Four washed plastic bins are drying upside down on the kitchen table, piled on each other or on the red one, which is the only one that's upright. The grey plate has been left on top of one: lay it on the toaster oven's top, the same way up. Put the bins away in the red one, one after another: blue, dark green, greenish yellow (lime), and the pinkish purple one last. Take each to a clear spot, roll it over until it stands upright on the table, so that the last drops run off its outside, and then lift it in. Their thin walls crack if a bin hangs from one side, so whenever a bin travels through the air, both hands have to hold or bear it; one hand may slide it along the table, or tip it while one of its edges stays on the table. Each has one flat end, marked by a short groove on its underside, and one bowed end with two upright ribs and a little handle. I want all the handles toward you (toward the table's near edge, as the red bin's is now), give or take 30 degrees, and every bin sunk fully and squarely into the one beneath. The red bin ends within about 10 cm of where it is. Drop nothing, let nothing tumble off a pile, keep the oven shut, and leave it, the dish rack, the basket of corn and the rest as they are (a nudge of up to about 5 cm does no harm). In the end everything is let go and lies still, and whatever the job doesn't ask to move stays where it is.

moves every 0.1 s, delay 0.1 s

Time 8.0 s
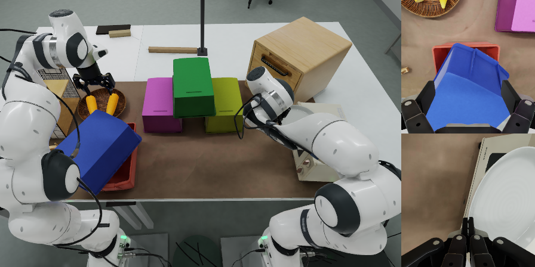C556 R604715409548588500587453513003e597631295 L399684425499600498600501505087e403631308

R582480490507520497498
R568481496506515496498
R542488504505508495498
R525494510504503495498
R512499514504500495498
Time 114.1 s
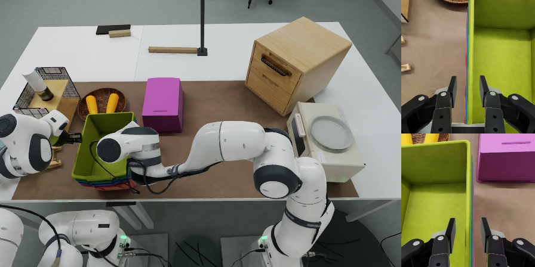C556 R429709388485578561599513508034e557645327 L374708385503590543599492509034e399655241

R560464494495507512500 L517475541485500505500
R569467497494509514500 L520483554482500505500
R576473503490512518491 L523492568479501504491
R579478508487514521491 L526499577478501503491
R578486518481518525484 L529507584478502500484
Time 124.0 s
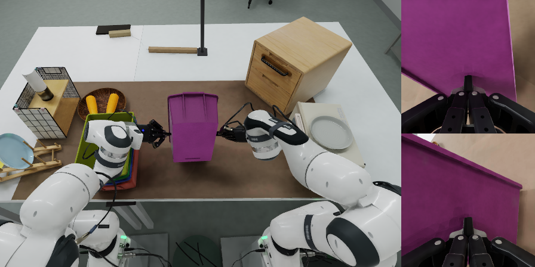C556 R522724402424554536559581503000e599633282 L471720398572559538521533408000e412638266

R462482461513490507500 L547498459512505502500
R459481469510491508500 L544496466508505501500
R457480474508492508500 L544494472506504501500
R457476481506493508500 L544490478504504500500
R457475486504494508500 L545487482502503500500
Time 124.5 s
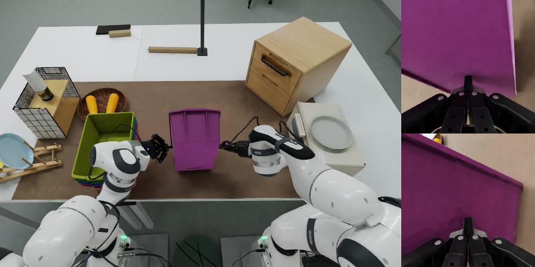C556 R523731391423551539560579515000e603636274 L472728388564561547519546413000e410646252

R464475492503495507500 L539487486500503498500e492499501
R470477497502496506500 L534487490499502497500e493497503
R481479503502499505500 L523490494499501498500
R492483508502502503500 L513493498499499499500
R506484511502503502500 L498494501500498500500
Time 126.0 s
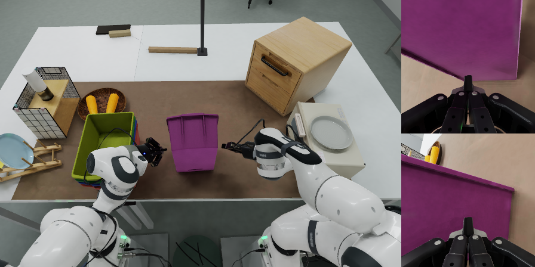C556 R529730391425550545561577516001e605638270 L466729386557563552521549416000e408649246

R496498502 L505500501
R498501501 L502502501
R499502500 L500503501
R499503500 L500503501
R499502500 L500502501
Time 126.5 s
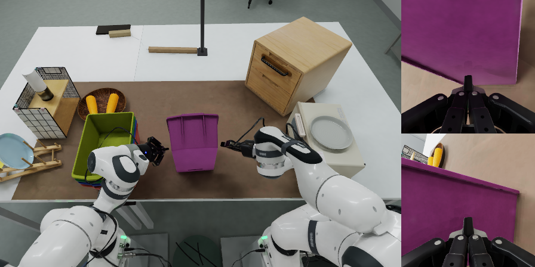C556 R528728392425549544560578516001e605637270 L467728386558563551521549415000e408649247

hold
hold
hold
hold
hold
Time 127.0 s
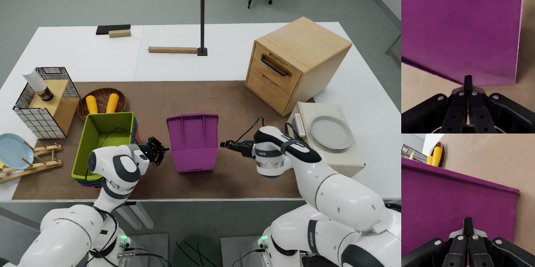C556 R527729392425549544560578516001e605637271 L468729386559563550521548415000e408648248

hold
L497500502499500501500
L497499503497501501500
R501500500498498499500 L494498507491501501500
R502500501497497499500 L493496511485502499500
R505500507494497501500 L489493518479501497500
R507500513492497502500 L487490524474499495500
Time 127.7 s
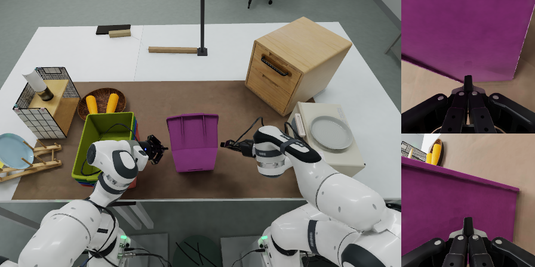C556 R528729392424550541560578516001e605637272 L466728387558569544518542411000e409647250

R511501523488496504500 L485487531469496493500
R514502532484495505500 L485485537465494491500
R516502541480494506500 L486483543461492491500
R516504548478493506500 L487483548458490491500
R513505552475490504514 L491484550456489494514
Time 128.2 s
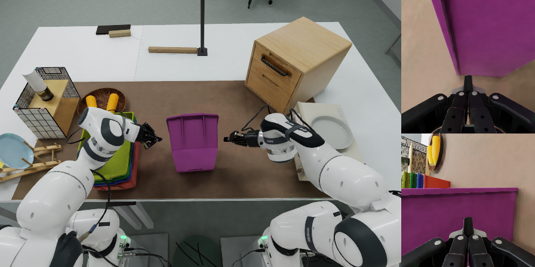C556 R533726401418551525554584505001e603633285 L458722398561577516528498404000e413636274

R509507553474487502508 L494485550454489496508
R503508552472483497517 L500488546453490500516
R498508550472480494506 L504490544452491502505
R492508546472478489519 L508493539453490506519
R487507542473477486513 L512496536453490510512
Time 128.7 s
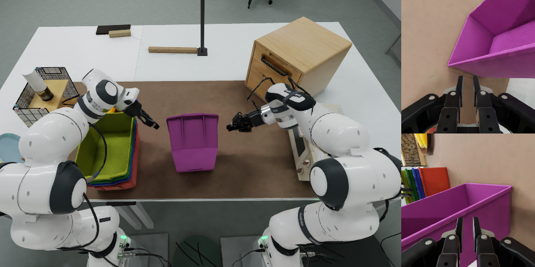C556 R536726414417556494556582489017e597632312 L455719411561578485541452422017e408632306

R483505536475477482521 L516499529454489515520
R479503532476477479512 L520500525454488518511
R474501524478479476518 L523503518456487523518
R471500519479480474508 L525504513458486527509
R471499510481482473511 L525506505461486531511
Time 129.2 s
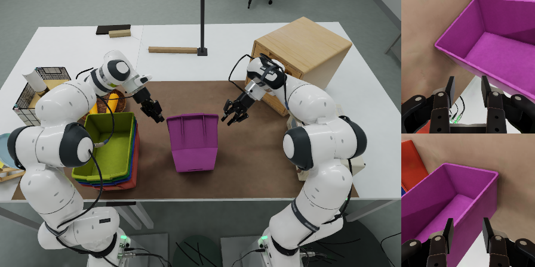C556 R532727422440565454578561485042e589641341 L459720418552570451564431468042e402641338

R472498504483484472500 L524506499463487534500
R475496495484486471500 L520506490467488537500
R478495488485487471500 L518505484469490539500
R481494482487488473500 L515504479475493539500
R483494479489490475500 L513502476479495538500
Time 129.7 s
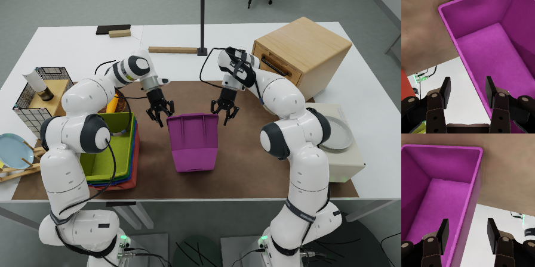C556 R526726418477568430597525492050e578655357 L466724414533561428592462510050e407655356

R486495482492492480500 L510500480485498530500
R489495485494494485500 L508498483489499523500
R491495492497496492500 L504496491494500514500
R492496497498498496500 L502495496497501507500
R493496499 L501494499499502503500
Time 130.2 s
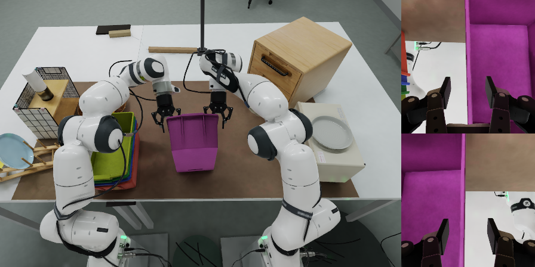C556 R524725411498564423600501498050e570663362 L468726407517555418598497518050e413661361

R493496499 L501494499
R493497499 L503494498
R493497499 L504494497
R493497499 L504495498
R493498498 L503497498
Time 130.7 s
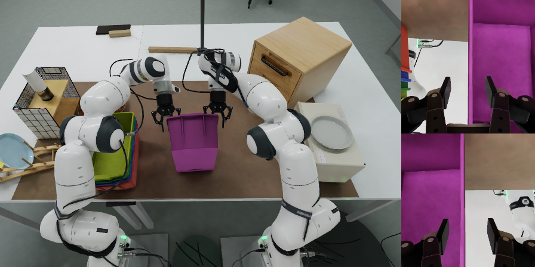C556 R523725412499563423600500499050e569664362 L468725407515555418598500517050e414662362

R495499499 L502499499
R497500499
hold
hold
hold
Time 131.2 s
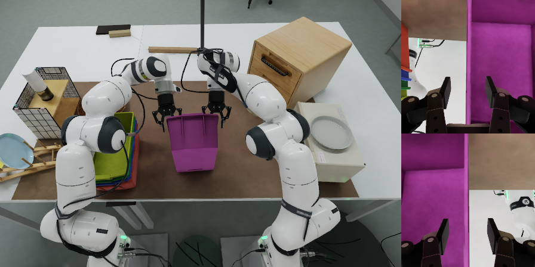C556 R522725411500563423600500500050e569665363 L469725407513555418599500516050e415662362

hold
hold
R499504494 L501503494
R499509488 L502507488
R499513484 L503510483
R499515481 L504513479
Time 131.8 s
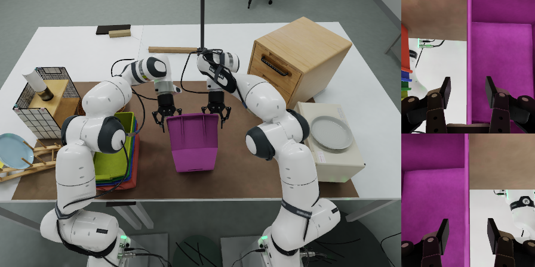C556 R522726411500563422600500500050e569664362 L469726406513554417599499515050e415662362

R501511483 L504510481
R502507485 L503507483
R504503489502500502460 L502503487503498500460
R504501492502500502460 L501501490503498500460
R504501493502500502460 L501500492503498500460
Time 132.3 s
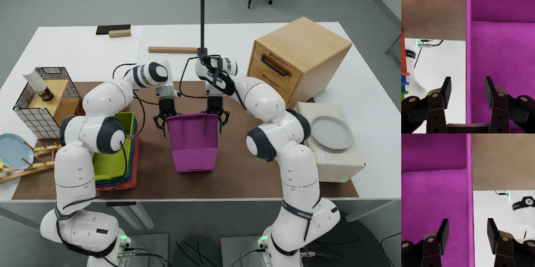C556 R521729407500562421600499500042e569662360 L470729403513553416599499515041e415661360

R504501494502500502467 L501500493503498500467
R503502495502500502483 L501501494503498500482
R502502495502500502490 L503501495502498499490
R502502495502500502491 L502501495502498499490
R502503496501500501491 L502502496501498499490
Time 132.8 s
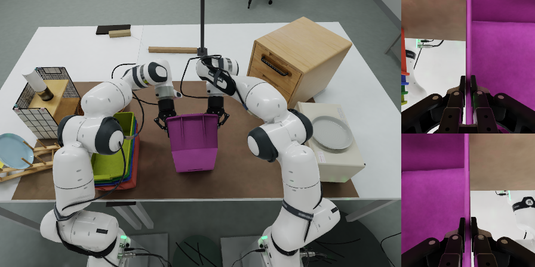C556 R521728407499563422600500499010e569660359 L469728402513554417599499515010e415659359

R501503497 L502503497
R501504498 L502503498
R501504499 L501504499
R501504499 L501503500
R500497499502500500491 L500496500502500501490
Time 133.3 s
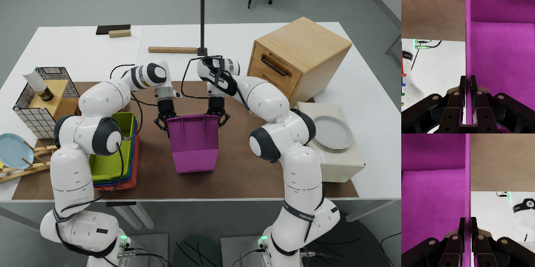C556 R522728406499564423600501499010e570658357 L470728401515555418598498517010e414656356

R499490500505500500491 L499489501505501501490
R498477500512500500491 L498477501512501502490
R497466500518500501491 L497465501518501502490
R495459500525500501491 L495459502526502503490
R494456498529500502491 L494456500530502504490
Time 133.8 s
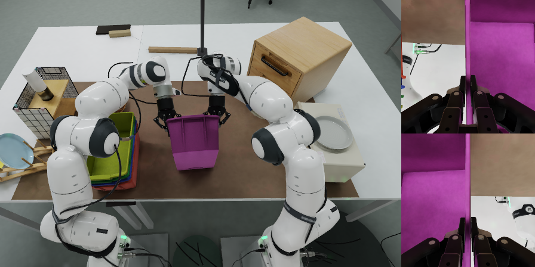C556 R522725407498572430600502499010e572652352 L470725402516562424598496518010e414652351

R494465498532501502491 L494465501534502504490
R494475497533502502491 L494475502535502504490
R494488499534502501491 L494488504536503504490
R494497500535503501491 L494496506537503504490
R494503501535503502491 L494501507538503504490
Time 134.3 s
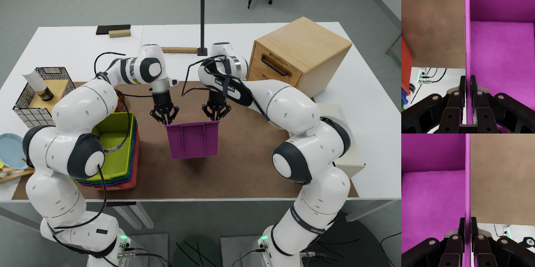C556 R520716412495594467600506502010e580637330 L468716407513589456599493516010e412637329

R495505502536503502491 L495503507538502504490
R496505501535503502491 L496503505537502504490
R497505500535503502491 L497502504537502504490
R499507498532502502491 L499503501535501504490
R500508497531502502491 L500505499533501504490
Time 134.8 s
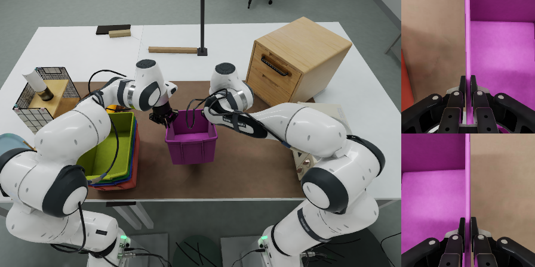C556 R519721416492598516600508503010e592631310 L466722412510599505599490509010e410631303

R502512495527501502491 L502508495529500503490
R503515494524501501491 L504511493526499503490
R505517493520501501491 L505514490521498502490
R505518494517501501491 L506515490518498502490
R506517495514501500491 L507514490515497502490
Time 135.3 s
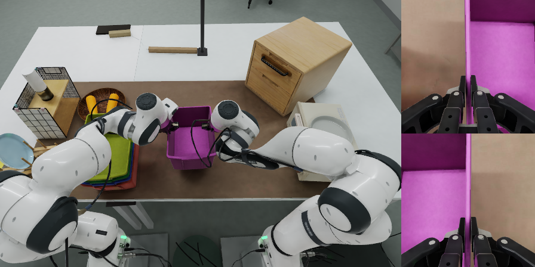C556 R519732412489589543599509506010e596630300 L467732409507594534599490505010e410631289

R506515497511501500491 L507513492512497502490
R506511500509501500491 L507508495509497501490
R506508502507501500491 L507507497507497501490
R506504504504502499491 L507504499504497501490
R507506503502502498491 L508506498502498502490
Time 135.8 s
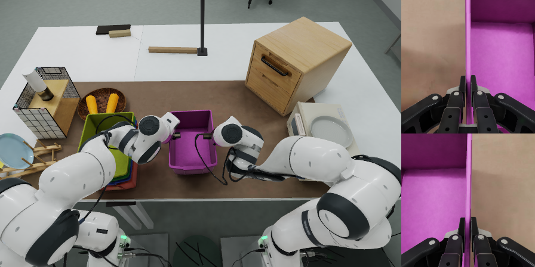C556 R520738409487584552599510509010e595630298 L468738406507590544599490506010e412632284

R507507503501502497491 L508506498
R506507503500502497491 L507506498
R506507503500502497521 L507506498499499502520
R506507503500502497521 L507506498499499502520
R506507503500502497521 L507506498498499502520
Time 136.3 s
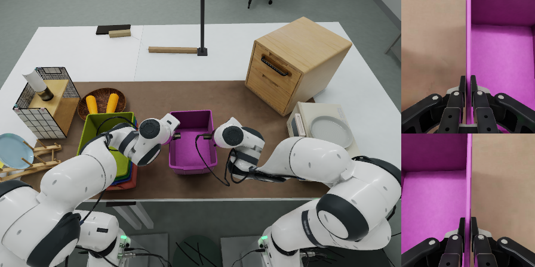C556 R520739408486584553599511509020e595630297 L468739405506589545599490507019e412633283

R505503506500502497511 L508503500499499501510
R501495511 L509498503
R499492512 L507496505
R497492510 L506496505
R497494508 L503497504
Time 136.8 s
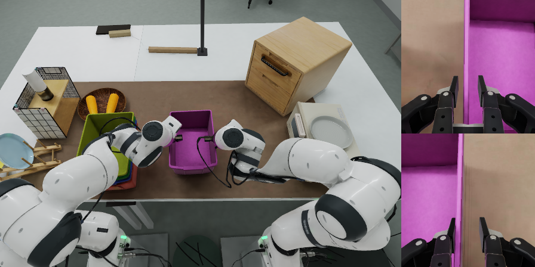C556 R522740408488584553599509508031e594630297 L469740404505589545599491507030e413632284

R497497505 L501499501
R498500502
hold
hold
hold
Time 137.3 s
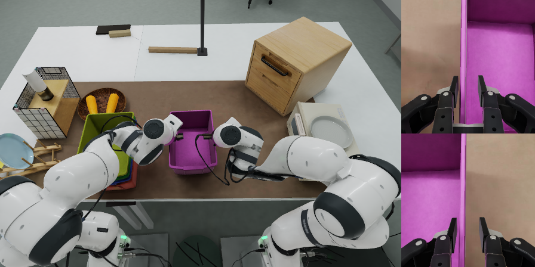C556 R521739410489584553599508507031e594630298 L470739405505589545599491508030e413632285

hold
hold
R501499499500500501470 L500499499500501500470
R501499499500500501470 L500499499500501500470
R501499499500500501470 L500499499500501500472
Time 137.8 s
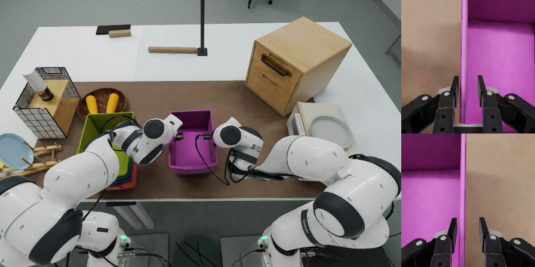C556 R521739410489584553599508507022e594630298 L470740405505589544599491508020e413632285

R501499499500500501486 L500499499500501500487
R500499499500499501490 L500499499500501500490
R500499499500499501490 L500499499500501500490
R500499499500499501490 L500499499500501500490
hold
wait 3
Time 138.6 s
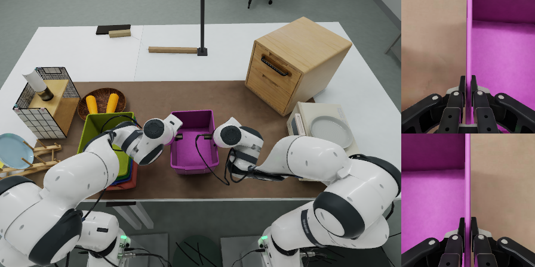C556 R521740410489584553599508507010e594630298 L470740405505590544599491507010e413632285

R498493500 L498493501
R496487501501500500490 L496487502
R490473504 L490474505501500500490
R485461507 L485462508
R479447510502500499490 L479449510503499500490
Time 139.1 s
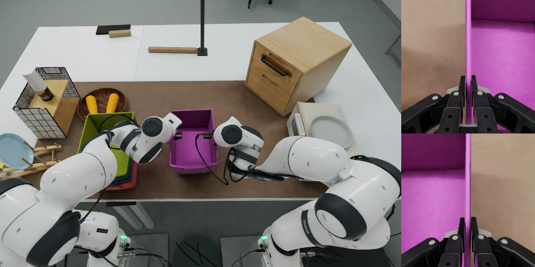C556 R520737410488584553599510507010e595630297 L468736405505590544599492506010e412633283

R475439511503500498490 L475440511503499500490
R470433509502500498490 L470435509503498500490
R467431508 L467433507502498500490
R463430505501500498490 L463432504e482509470
R460431503 L460432502e482509473
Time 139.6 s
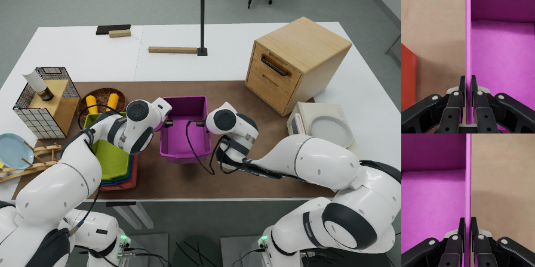C556 R510712413487582556599511508010e596631294 L458712409505588547599492506010e407635271

R457432500 L456434499
R454434498 L454436497501498500490
R450438497498499498490 L449439494
R446442496498499498490 L445442493500497500490
R442448494497499498490 L441448491500497500490
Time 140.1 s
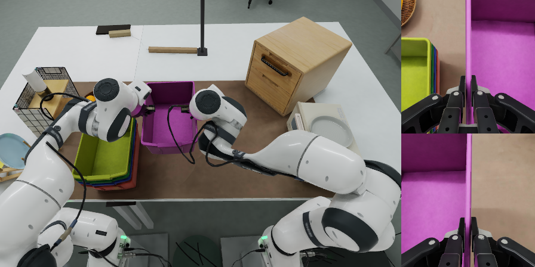C556 R496690411486581557599510509010e594631294 L445690406506588547599491506010e401639262

R439452492496500497490 L438452490500497501490
R436460490496501498490 L435458488500497501490
R433466489496501498490 L432463488500497502490
R431474489497502499490 L429471488500497503490
R429481489497502499490 L427477488500497503490
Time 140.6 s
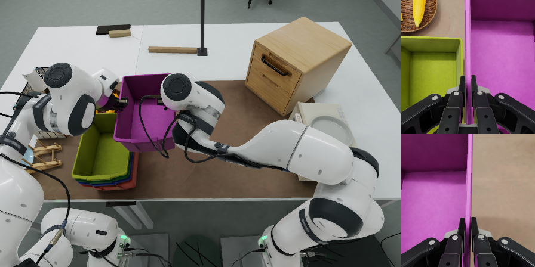C556 R474672403486582555599509511010e585632304 L422673398508589545599488506010e396644253

R429490488497502499490 L427486487500497503490
R429496487497502499490 L427492487500497503490
R430503486497503499490 L428499486501497504490
R432508485497503499490 L429504486501497504490
R435513484497503499490 L433510485502497504490
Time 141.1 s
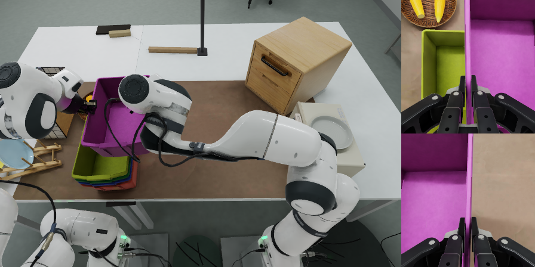C556 R452669396486583554599509511010e572635316 L401670391508590543599488505010e394649248

R438516483497503499490 L436513485502497503490
R445517484498504499490 L443514486502498503490
R451517485498504499490 L449514487502498503490
R462514490498504499490 L460510492502498504490
R471511494498504500490 L469507495502497504490
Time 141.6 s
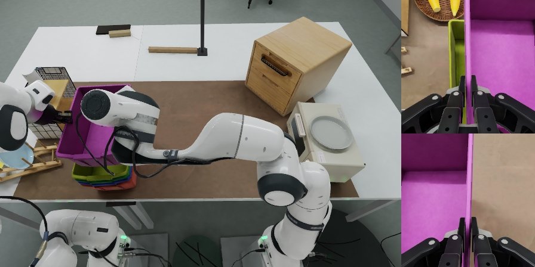C556 R432675387488583554599508510010e555645323 L380676383509590543599488504010e393654242

R482507499498503500490 L479503499502497504490
R489504502498503501490 L487500502502497503490
R493502504499503501490 L491499504502497503490
R495501505499503501490 L493499505502497503490
R495501505500503501490 L493498505502497503490
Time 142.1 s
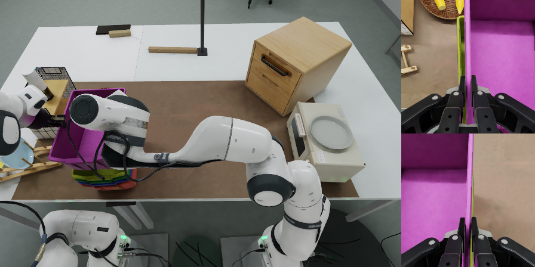C556 R428677385488584553599508509010e549648324 L377677381509590543599488504010e393655240

R495501505500503501490 L493498505501497503490
R496501505 L494499505501497503490
R497500504 L495499504501497502490
R499500503 L497500503501497502490
L499500502
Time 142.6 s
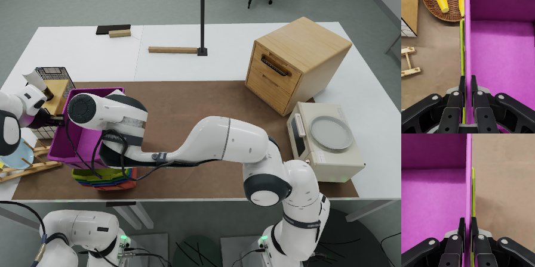C556 R427677386489584553599508507010e547650325 L375676382506589545599491504010e393655240

R502499500
R502499500
R502499499
R502499499
hold
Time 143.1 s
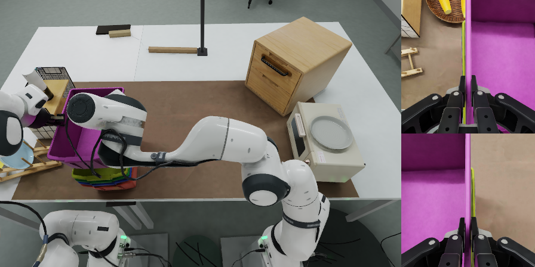C556 R427677387489584553599509506010e547651325 L375676382505589545600492506010e394655240

hold
hold
hold
hold
R501506498 L499507499
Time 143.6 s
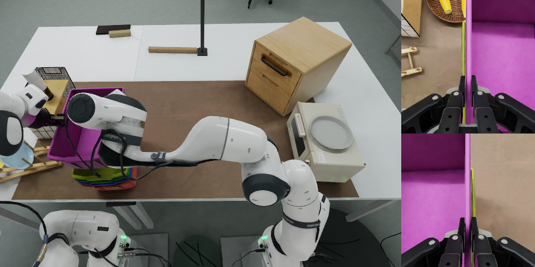C556 R427677387489584553599509506010e547651325 L375676382505589545599492507010e394655240

R500512497 L499513497
R500523499 L499524499
R500531501 L499532500
R500543503 L499543502
R501550503 L500550502
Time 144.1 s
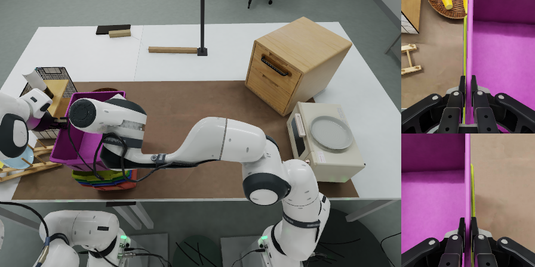C556 R426684387490584553600508505010e547650326 L375683383504590544599492508010e395656240

R502555503 L501554502
R503556503 L502555502
R503549503 L503548502502502499490
R503542502 L503541501503502499490
R503531501 L502530501503502499490
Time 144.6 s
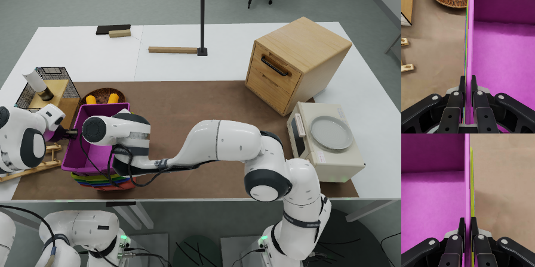C556 R426704388491585553600508505010e549650328 L374704384503591542599492509010e395657239

R502524501 L502522501503503499490
R502516501 L501514501503503500490
R501511501 L501509501503503500490
R501508501 L501507501503503500490
R501508501 L501506501503503499490
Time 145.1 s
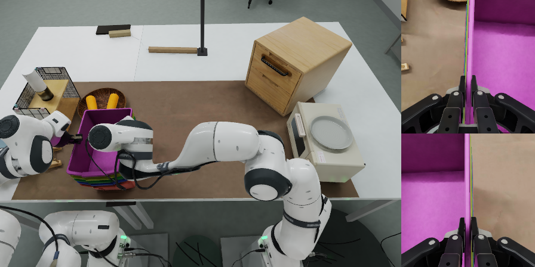C556 R426712389491584553600508505010e550650328 L375712384503590543599492510010e396657238

R501507501 L501506501503503499490
R501507501 L501506501502503499490
R501506501500498500524 L501505501502503499523
R501506501500498500524 L501505501502503499523
R501506501500498500524 L501505501502503499523
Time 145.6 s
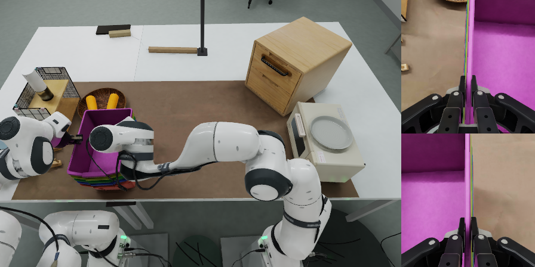C556 R426712389489584553599509506015e550649328 L375712385503590544599492510015e396657238

R503505502500499499514 L500504500501503499514
R505502502 L500502499501503500500
R504500500
R502498499
R501499498 L501498499
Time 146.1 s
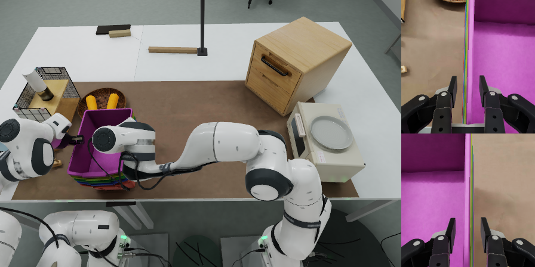C556 R426714389489584554599509507034e551649328 L374714385504589544599491508033e396658238

L501499499
hold
hold
hold
hold
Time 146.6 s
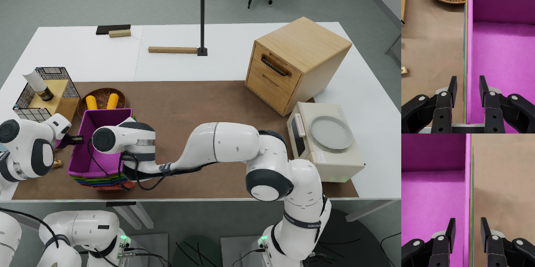C556 R427714389489584553599509508034e551649327 L375713385504589545599492507033e396658237

hold
hold
hold
hold
hold
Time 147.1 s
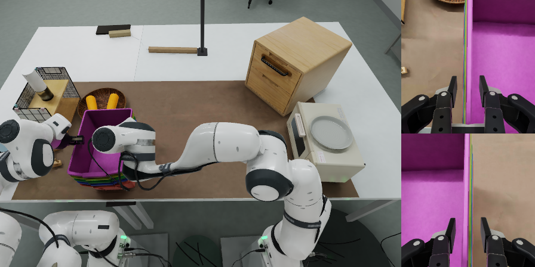C556 R427714389489584553599508507034e552648327 L375713385505589545599492507033e396658237

hold
R500488497 L500495499
R501477494499499501500 L500490497
R508462493497499501500 L499479495
R515451494496498501500 L498469492498501499500
R528449499494498499500 L495459492495501500500
R539451505492498498500 L493453494493502500500
R550455510490498497506 L488450499489503501506
